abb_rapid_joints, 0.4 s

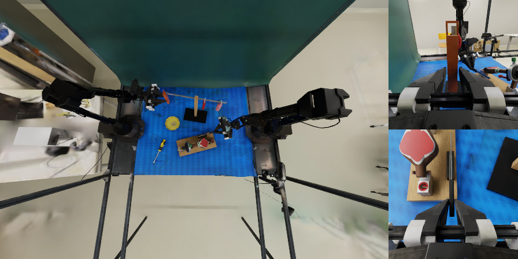R joints -6 -4 65 -47 -21 30, -19 -143 54, -19 69 -70, 97 25 -1, 8. L joints 64 0 63 -109 89 155, 144 179 214, -15 -98 13, -99 15 -1, 18. Camera -158 7 802, 20 0 -98, 1 -100 0
T_ROB_R: MoveAbsJ [-5.6,-3.7,65.3,-46.7,-21.4,30.2], vmax, fine, tool0;
T_ROB_R: g_MoveTo 8.3;
T_ROB_L: MoveAbsJ [64.3,-0.1,63.4,-108.5,88.8,154.6], vmax, fine, tool0;
T_ROB_L: g_MoveTo 18.3;

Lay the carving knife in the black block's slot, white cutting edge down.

T_ROB_R: g_MoveTo 0.0;
T_ROB_L: MoveAbsJ [62.6,-0.1,62.7,-109.2,87.6,153.9], vmax, fine, tool0;
T_ROB_L: g_MoveTo 5.9;
